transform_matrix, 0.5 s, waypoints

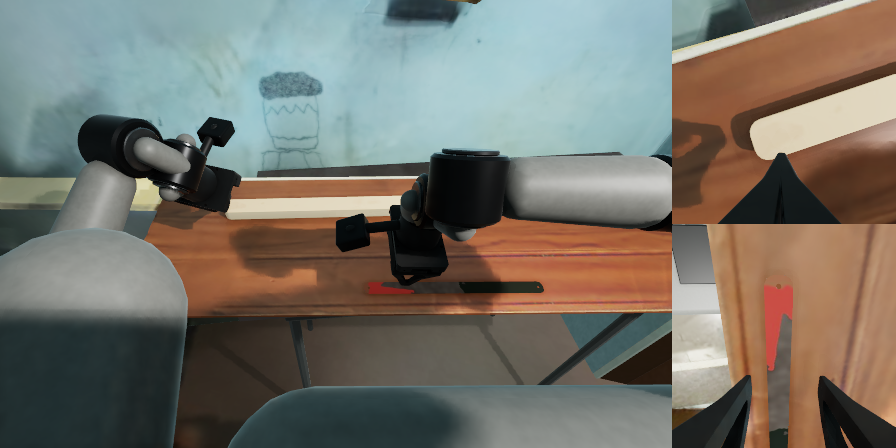R 375 -43 69, 11 3 -99, 99 -1 11, 42. L 516 261 92, 57 -14 -81, -29 -96 -4, 0. Base. Camera 63 62 485, 70 0 -71, 0 -100 -1
right matrix: 0.001 0.994 0.113 0.375 0.999 -0.005 0.033 -0.043 0.034 0.113 -0.993 0.069; gripper: 0.042
left matrix: 0.771 -0.291 0.567 0.516 -0.260 -0.956 -0.137 0.261 0.582 -0.041 -0.812 0.092; gripper: 0.000
base: 0.000 0.000 0.000

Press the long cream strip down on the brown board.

right matrix: 0.001 0.994 0.113 0.371 0.999 -0.005 0.033 -0.028 0.034 0.113 -0.993 0.067
left matrix: 0.771 -0.291 0.567 0.519 -0.260 -0.956 -0.137 0.260 0.582 -0.041 -0.812 0.091
base: -0.001 0.000 0.000
